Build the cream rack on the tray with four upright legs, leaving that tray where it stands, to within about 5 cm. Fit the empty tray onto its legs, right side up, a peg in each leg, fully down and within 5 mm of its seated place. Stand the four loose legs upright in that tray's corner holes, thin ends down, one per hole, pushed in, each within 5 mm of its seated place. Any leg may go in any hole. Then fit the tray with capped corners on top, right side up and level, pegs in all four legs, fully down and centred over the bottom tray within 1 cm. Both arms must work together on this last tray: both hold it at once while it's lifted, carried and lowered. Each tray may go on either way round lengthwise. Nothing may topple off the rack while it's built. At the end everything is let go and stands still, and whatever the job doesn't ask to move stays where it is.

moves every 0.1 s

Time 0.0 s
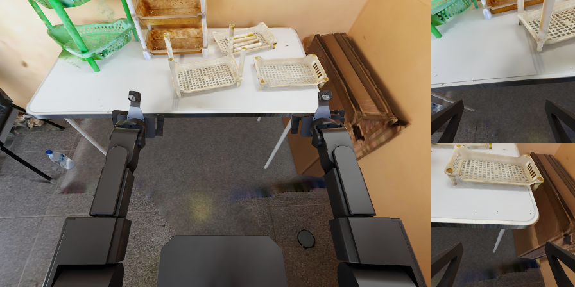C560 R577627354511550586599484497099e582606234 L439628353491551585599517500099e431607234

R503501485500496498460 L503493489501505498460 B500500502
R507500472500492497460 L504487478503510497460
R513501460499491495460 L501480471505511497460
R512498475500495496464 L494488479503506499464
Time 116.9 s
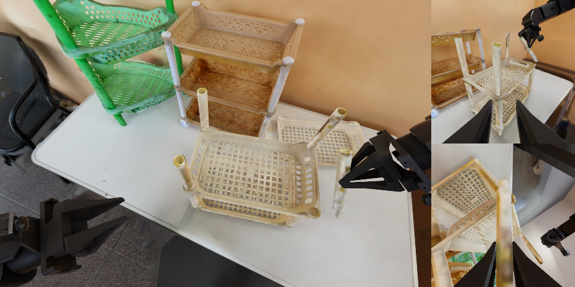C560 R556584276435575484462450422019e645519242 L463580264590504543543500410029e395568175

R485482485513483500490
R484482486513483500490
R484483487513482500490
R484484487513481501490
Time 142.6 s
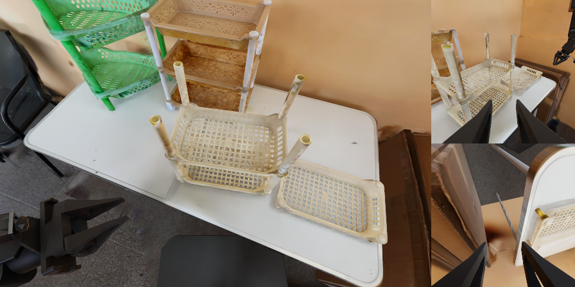C561 R630628239490591540411474537042e649509236 L466581266590504544544500410029e398569176

B481491496
B481492496
B481492496
B481492496
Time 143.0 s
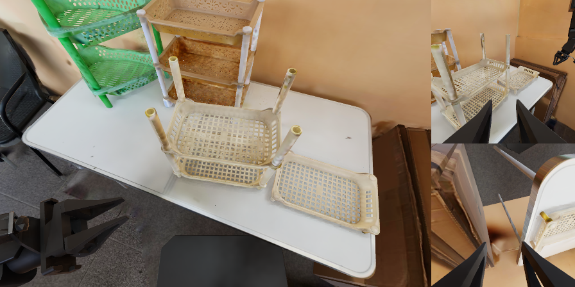C560 R624625236490591540411474538042e643507232 L461579265590504542542500409029e391566176

B481492496
B481491496
B481491496
B481491496
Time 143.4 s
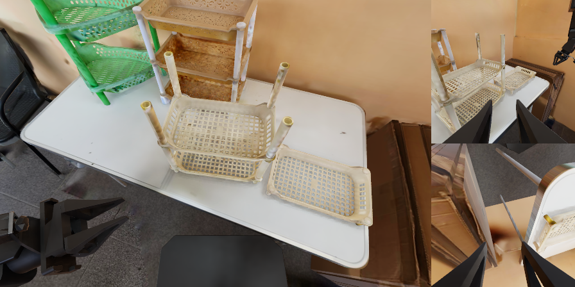C560 R626628236490591540412474539042e645510233 L462582266591504542542500409029e393570178

B481491496
B481492496
B481492496
B481492496
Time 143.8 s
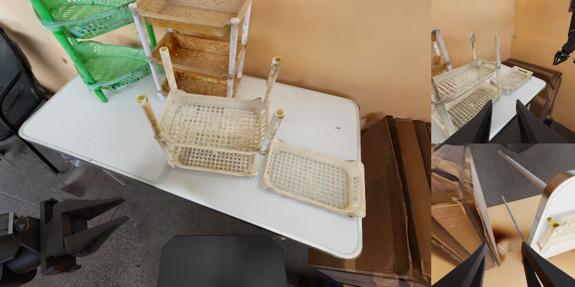C560 R629626240490591540411474538042e648507237 L466579269590504543543500410029e397567180

B481492496
B481491496
B481491496
B481491496
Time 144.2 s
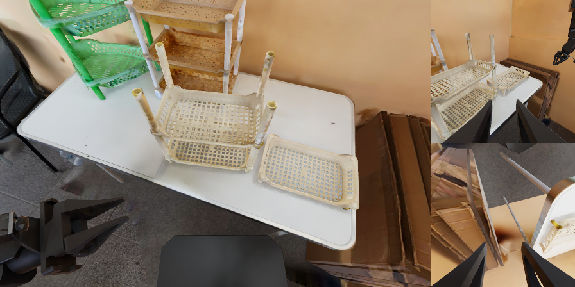C560 R629625238490591540411474538042e648506234 L465579267590504543543500410029e396566178

B481491496
B481492496
B481492496
B481492496
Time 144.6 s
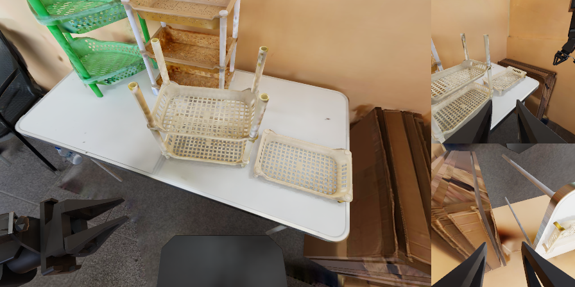C560 R628627238490591540412474539042e647508234 L464580267591504542542500409029e395568179

B481491496
B481491496
B481491496
B481491496
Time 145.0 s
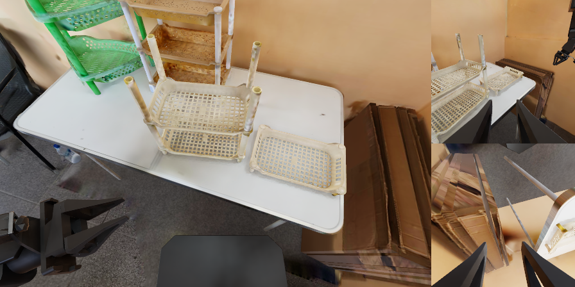C560 R626627239490591540411474538042e645508236 L462580267590504543543500410029e394568177

B481492496
B481492496
B485493497
B490495498
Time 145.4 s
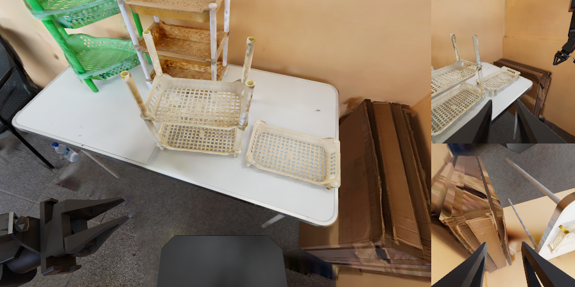C560 R626628235491591540412474540042e645510232 L463582267591504541541500409029e392569179

B494497499
hold
hold
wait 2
R493498513 L511508506502502505500
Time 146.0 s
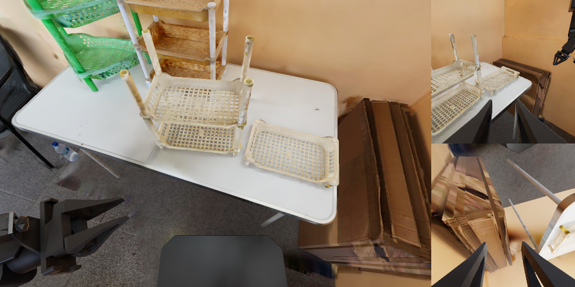C560 R630624238490592538411475538042e649505236 L466578267590506543543501410029e398566178

R486497526500499500500 L522516512503504510500
R479494539503499501500 L529513515505505509500
R478492545505499502500 L531512514506505509500
R478493541503499502500 L532514513505505509500
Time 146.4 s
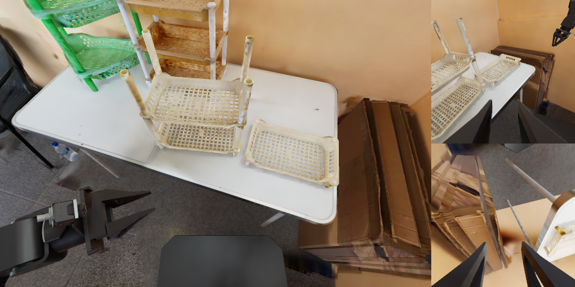C560 R624623249490592537410476536042e649504235 L476586272590520539537512408029e399574187

R478493542503499502500 L533514514505505509500
R485494530504499502500 L521506509503503505500
R486494529504499502500 L522506508503503504500
R487495530 L525514511504504508500
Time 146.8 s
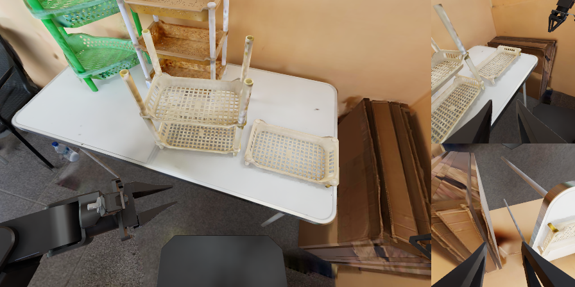C560 R619622258489592537409476535042e649505234 L484592277589529536531520407029e402582196

R480492543504500501500 L533514515504505508500
R483493532504499502500 L522508512503503505500
R484493530503499502500 L521512510502503505500
R488494532 L524519513502503509500
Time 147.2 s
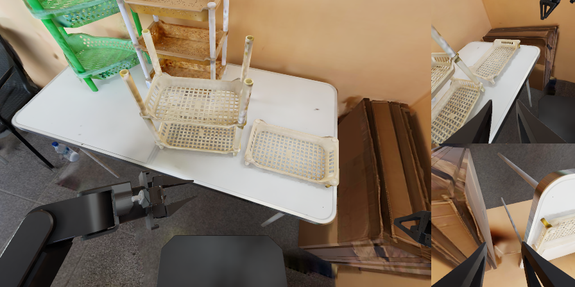C560 R615622268489593536409476534042e650508233 L493597281586538533524528407029e408589205

R481492544505499502500 L532518517503504509500
R484493531504499502500 L522510512503503505500
R487494528 L521512510502503505500
R487494532502499500500 L524519513502503510500
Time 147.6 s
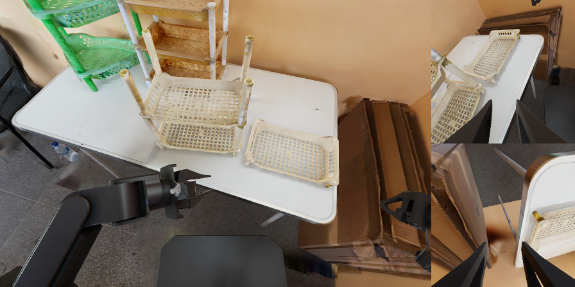C560 R610621278489592537409476533042e650514233 L501603286582547532516535408029e414595215

R480493543504498502500 L533518516502505509500
R487494531504499502500 L523510512502503505500
R490496531504499501500 L520514510502503506500
R491500533 L524519513503504510500
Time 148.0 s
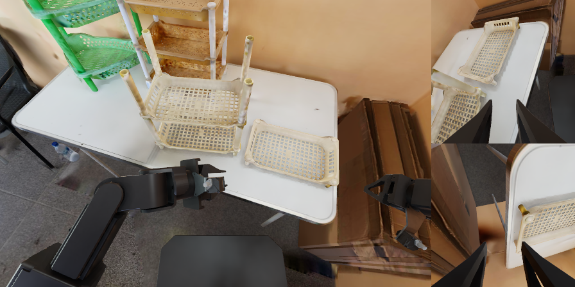C560 R603621287486592537408474530042e650522235 L510609291577556531508540409029e422599225

R485499545504499501500 L533518515502505510500
R485507542504499501500 L531515518503505510500
R493514538e492536513 L528518515503505511500
R494518535e490535513 L527518515503505511500
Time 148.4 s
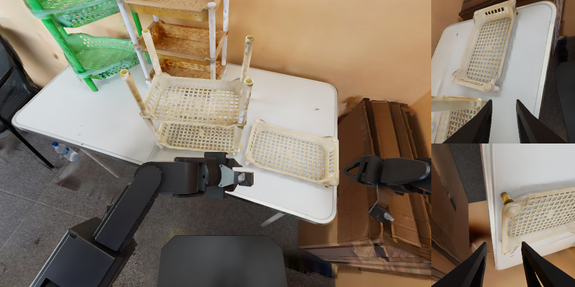C560 R596625301484591539408472527042e647535240 L520616298569566530495545411029e431602237

R498510523 L530517515503506512500
R505503510 L528517516504505514500
R509496506 L524513513503504510500
R508496506 L519513509501504507500
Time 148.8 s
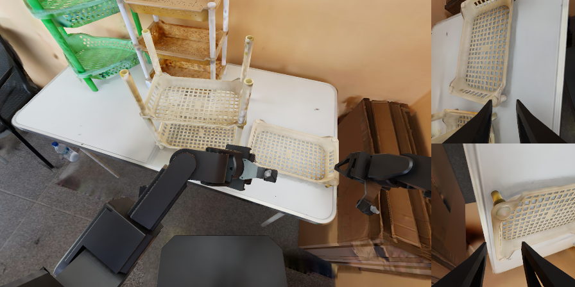C560 R594628304483590539408471528042e645540242 L529620303561574530484548414029e440602248

R508496506 L514515507500503506500
R508496506 L513513507501502505500
R507497504 L512510505501502504500
R504499502 L510508504500502503500
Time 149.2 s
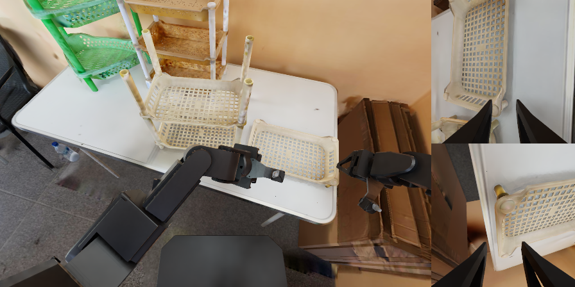C560 R596627305485590540408472528042e646540242 L533626306556578529478548415029e444601253

L509507505
L508506505501501502500
L507506503
L508505503500501502500
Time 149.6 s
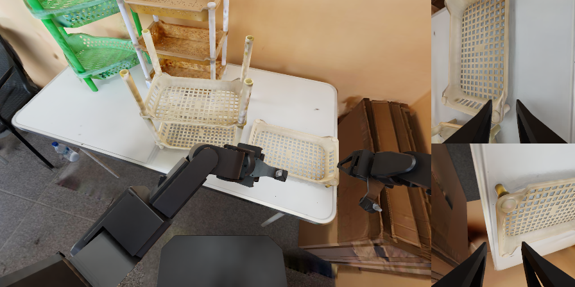C560 R596627305485590540408472528042e646539242 L535628307554579529476548416029e446601255

L508505503500501503500
L506503503
L504501501
L502501501
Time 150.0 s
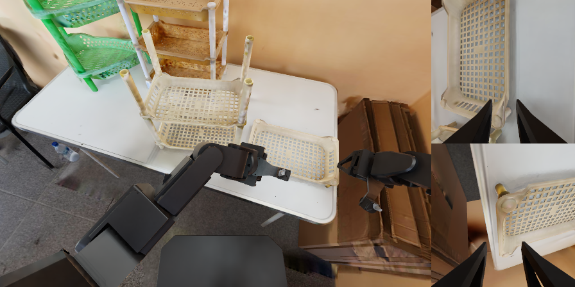C560 R596627305485590540408472528042e646539242 L536629308553580529475547416029e447600256

L502501501
L502500501
L502500501
L502500500
hold
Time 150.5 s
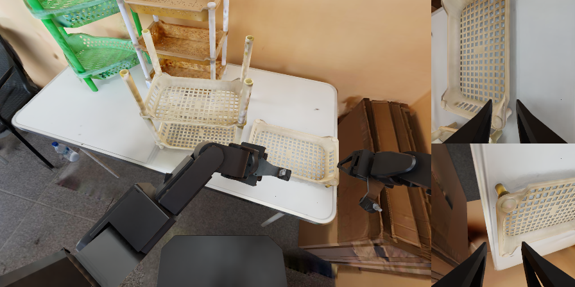C560 R596627305485590540408472528042e646539242 L536629308553580529475548416029e448600257

hold
hold
Re500489511
Re500478521
R503499499e499472526
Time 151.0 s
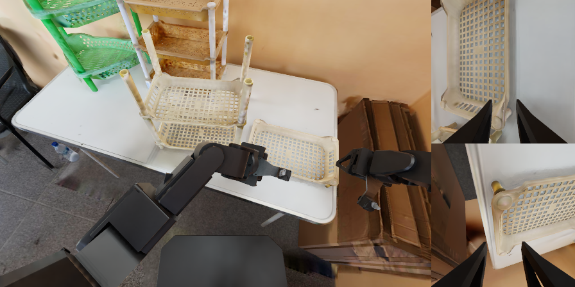C560 R595627306485590541408472527042e646535247 L536629308553580529474547416029e448600257

R504501496e498474525
R502502497
R504499500
R504498502
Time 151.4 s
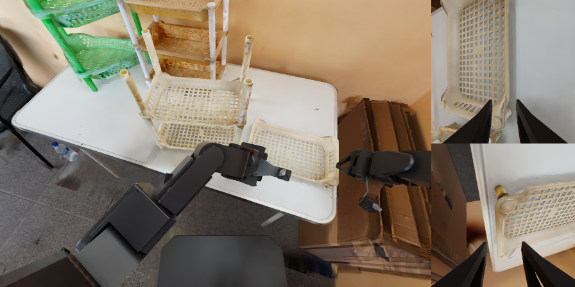C560 R595627305485591539407473527042e645531251 L536629308553580529474548416029e448600257

R503498501
hold
R501498502
hold
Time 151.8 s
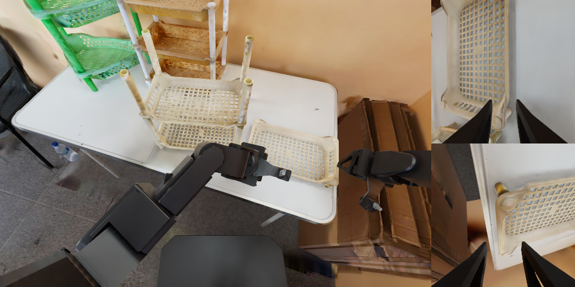C560 R596627305485590540408472528042e645530252 L536629308553580529474548416029e448600257

hold
hold
hold
hold
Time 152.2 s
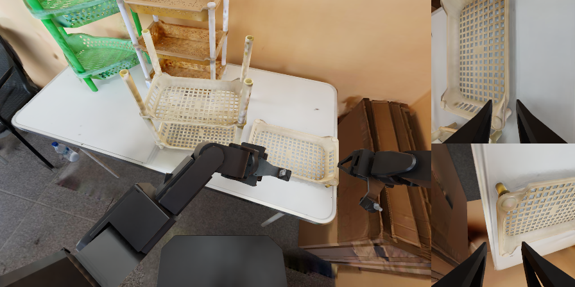C560 R596627305485590540408472528042e645530253 L536629308553580529474548416029e448600257

hold
R500510505499499500500 L507510503
R499519509 L513518506
R500522511498500499500 L514522504498501500500
R495515506 L507514502
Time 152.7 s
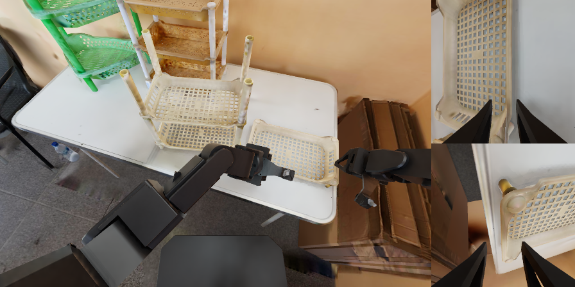C560 R597632309486591539408473529042e644532255 L541634310554579529474548416029e450600259

R496512504 L503512502
R496513503 L505511503
R494514503 L507511503
R494513501 L505510502
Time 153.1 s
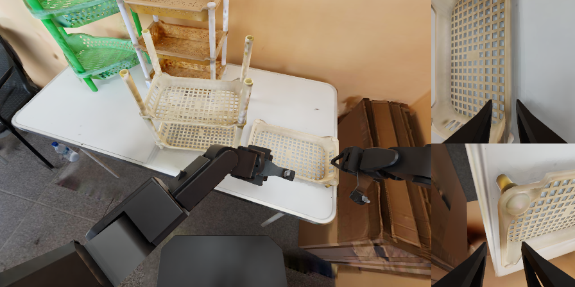C560 R597635311486591539408473529042e642535257 L543638311553580529474548416029e452599261

R495513499 L504508502
R495512499 L503508501
R494512499 L504507502
R495511499 L504506502e501496508
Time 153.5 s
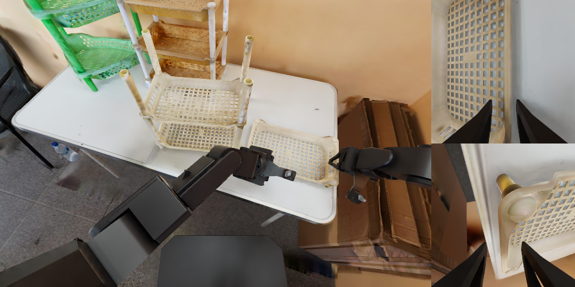C560 R597637312486591539408473529042e641536259 L544640312553580529474547416029e453599262

R495510497 L503505502e499496507
R495507497 L500503500
R495506496 L497504499
R495506496 L497502499
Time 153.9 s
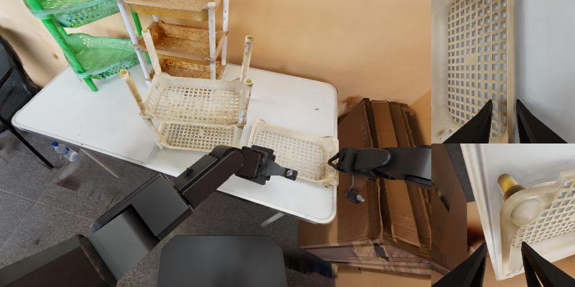C560 R597638313486591539408473529042e641537259 L546641313553580529474548416029e453598264

R495506496 L498502499
R494505496 L498502499
R495503497 L498502499
R498501498 L498502499
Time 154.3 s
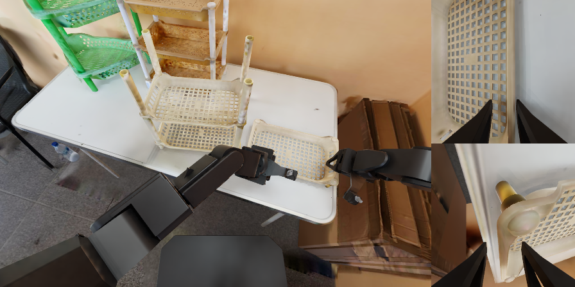C560 R596639312485591538408473529042e640538260 L546641313553580529474548416029e453598264

R498501499 L499501499
hold
hold
hold
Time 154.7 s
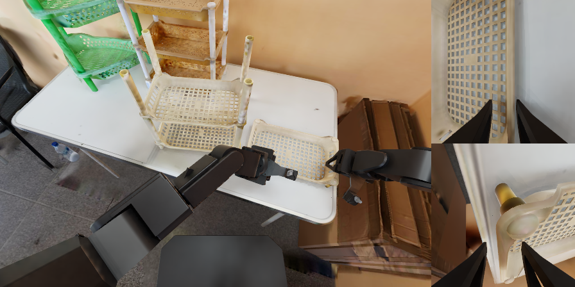C560 R596639312485591538408473529042e640538260 L546641312553579529474548416029e453598264

hold
hold
R500500500500500500460 L500500500500500500471
R500500500500500500460 L500500500500500500471
R500500500500500500473 L499501500500500500485
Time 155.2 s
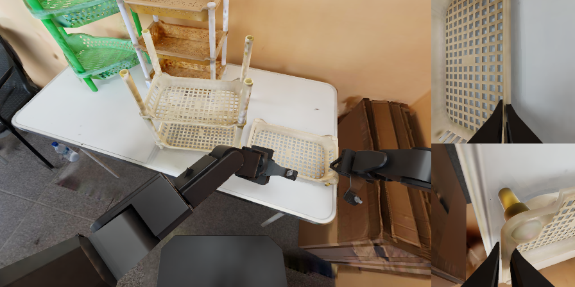C560 R596639312486591538408473529011e640538260 L546641312553580529474548416003e453598264

R500500500500500500490 L500500500
R500500500500500500490
R500500500500500500490
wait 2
R500479500 L500479500
R501459501500499500490 L500459499
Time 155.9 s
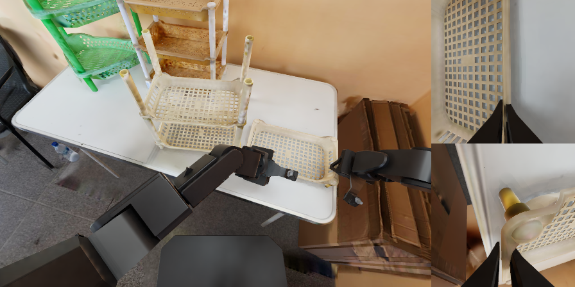C560 R595637310485592536408474528011e641537259 L545639311552581526473545415003e454598264

R502442505 L502443503503499498498
R505438508504499500490 L503439505504497497498
R504440507504499500490 L503441503503497498498
R504441505503499500490 L503441503503497498498e514498504
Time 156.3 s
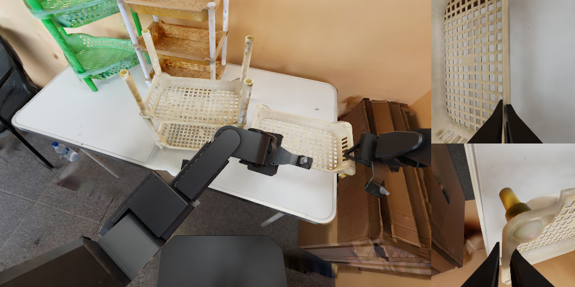C560 R595617311484592536407474526011e645525253 L545618311551581529475546415003e458599263

R504441506503499500490 L503441503503497497498e514496509
R503441507504499500490 L502441503504499498498
R504439510505499500490 L503439505505498498498
R505439508505499499490 L504440503504498498498e509485526
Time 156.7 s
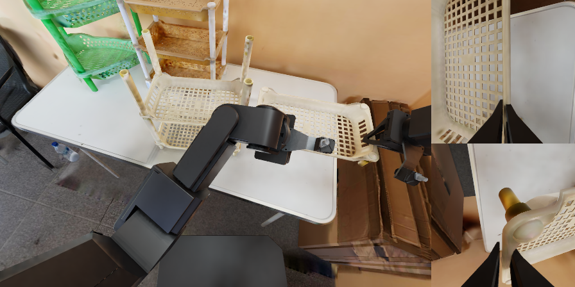C560 R595599312483592536407473524011e648517247 L545601310550581530477546414003e464597265

R505440508504499499490 L503440502504498498498e491473546
R503440508505498500490 L503438504506499499498
R500442507505498500490 L500439502507500500498
R500442505504498500490 L499440501508501500498e470419576
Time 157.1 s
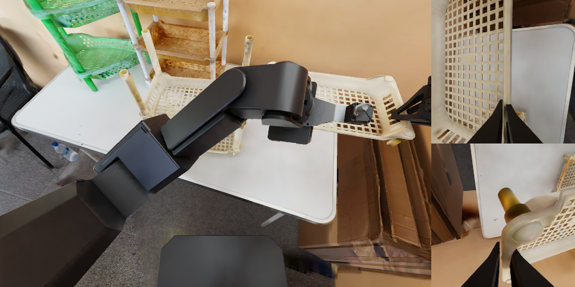C560 R597575314482591537406473521011e649510240 L547577310550581532483545413003e455577290

R498442505504498500490 L498441500507500500498
R497443505504498500490 L496443500506500501498
R486450508504498500490 L485450502505500500498e479431532
R474456513504498501490 L473455507506499500498e469439521
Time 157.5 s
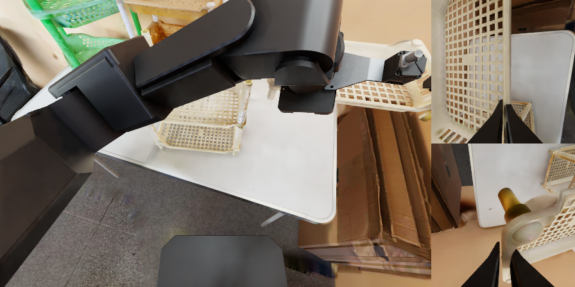C560 R594556315482591538406473519011e649508240 L544558311549580535484548414003e448550308

R463473515503497501490 L463473508505499500498
R462485514503497500490 L463486509504500500498
R467493511 L467492506e459477496
R467494511 L467494506502499499498e457472494
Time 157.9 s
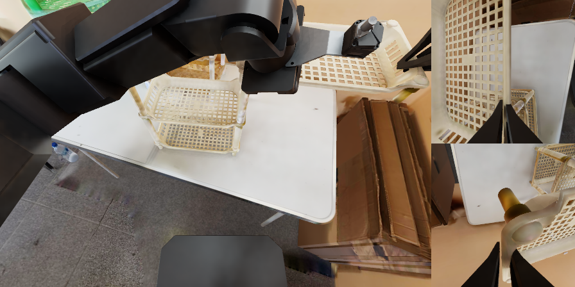C560 R581552321481590539405473516011e644509256 L531554315548579537486549414003e433540307

R465494512502498501490 L464493507504500500498
R466494511502498501490 L466495506503500500498
R467495510501498501490 L466495506e461477487
R465495511 L465496506502500500498e460472484
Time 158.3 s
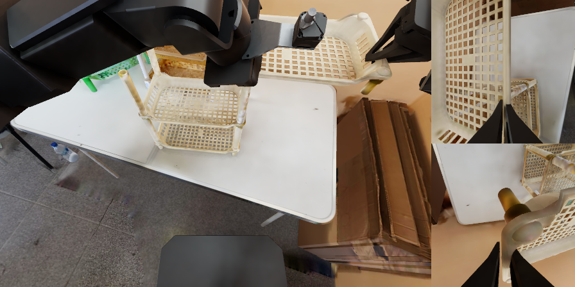C560 R569551324481590540405473515011e639510269 L520553318549579538487550414003e419534304

R465496512502498501490 L465495507503499501498
R465498511 L466498506
R465500510500498501490 L465498507
R466498512e474499530 L466497508502499501498e469486479
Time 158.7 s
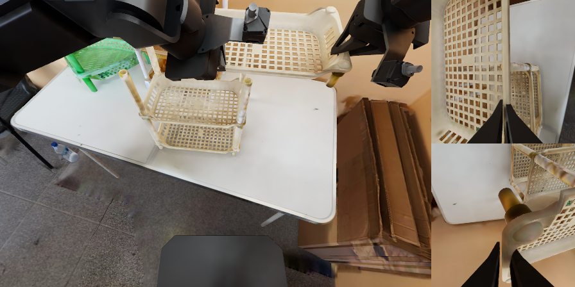C560 R554551329479589541405472512011e627512284 L504553322547578540487551415003e404527296

R467498512e473498528 L466497509e471487478
R467496512 L466496509502499500498
R466495513500499500490 L466496509
R468494515 L468496510
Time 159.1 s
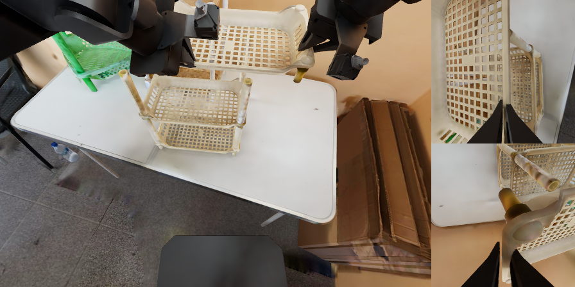C560 R541552332478589540405472511011e617510294 L491554325547578541488552415003e394524287

R468499514501499500490 L468499510501499500498
R470499514 L470499509
R481499508 L481498506
R486501506 L486500504502499500498
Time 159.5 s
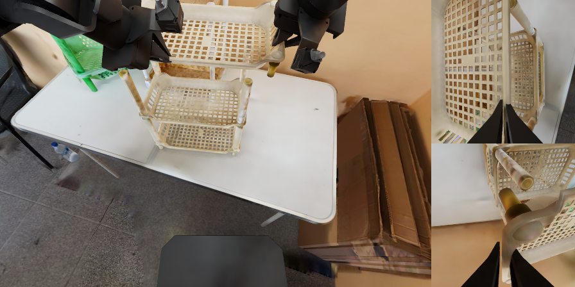C560 R531552336478589541405472509011e608509301 L481554328546578542489552415003e387522280

R488502506 L485501504
R485503506 L485501503
R487502506e489489505 L487501503
R491501505500500500490e493486502 L491501502
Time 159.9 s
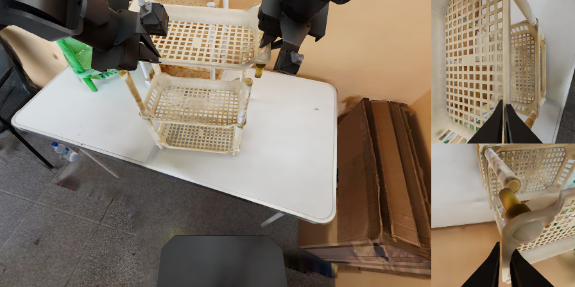C560 R526554337477589540405471509011e604508303 L476555329546578542489552415003e385522276

R495499505 L493499502
R493498505 L493498502
R492499504 L492499502501499500498
R493500504e493483501 L493499502
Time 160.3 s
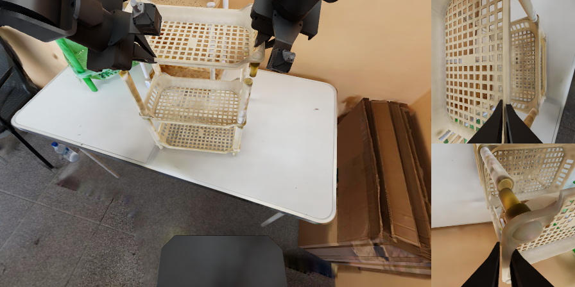C560 R523554339477589540405471509011e601506304 L473556330545578543490552415003e384522275

R494500503e495479499 L494500502
R500496504 L498498501
R500496503 L499497501
R500497502 L501496500
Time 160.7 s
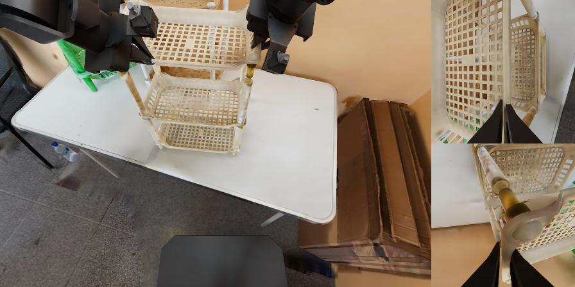C560 R522555339477589540404472509011e600502304 L472557330545578543490552415003e383522274

R500497502 L500496500
R500497502 L500496500
R500497502 L500497500
R500498501 L500498500
hold
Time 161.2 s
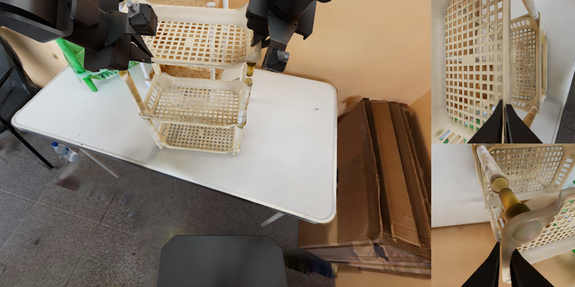C560 R522554339478589541404472509011e600501304 L472556330546578543490552415003e383522274

hold
hold
R501503500501499501490 L500501500
R502505500 L500504500501500500498
R503508499e505491496 L501507499
